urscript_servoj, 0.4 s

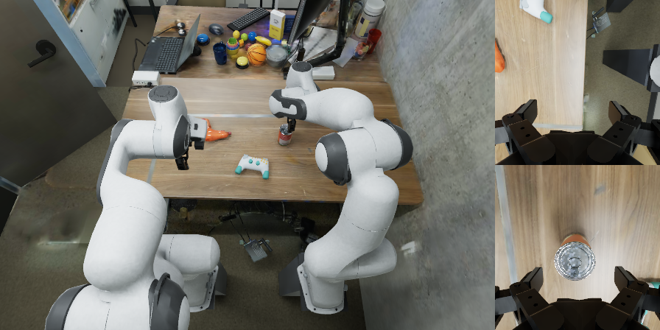R joints 5 23 5 -110 -3 132 56, 612 -138 156, -1 0 -100, -100 -2 1, 85. L joints 1 -42 0 -153 1 113 46, 334 258 332, 3 2 -100, -100 1 -3, 85. Camera -125 44 1156, 46 0 -89, 1 -100 1
servoj([0.0936, 0.4027, 0.0882, -1.9218, -0.0491, 2.3101, 0.9772]) # right
rq_move(0) # right
servoj([0.0103, -0.7274, -0.0033, -2.6649, 0.0195, 1.9646, 0.7976]) # left
rq_move(0) # left

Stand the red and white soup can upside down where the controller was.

servoj([0.0970, 0.5133, 0.0846, -1.9010, -0.0624, 2.4053, 0.9870]) # right
